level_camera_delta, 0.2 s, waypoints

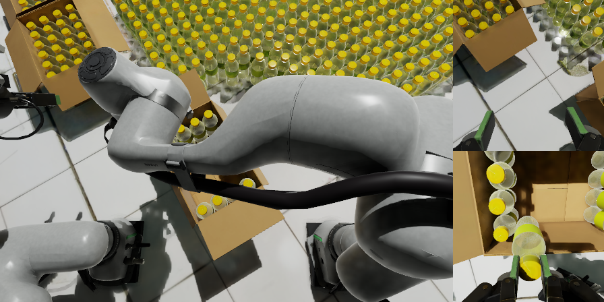R -211 656 230, 1 100 -2, 50 -3 -87, 30. L -488 527 295, 0 88 48, 100 0 0, 91. Camera 929, -4 96 28, 100 4 0

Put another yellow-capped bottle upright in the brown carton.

R499549501503501502471
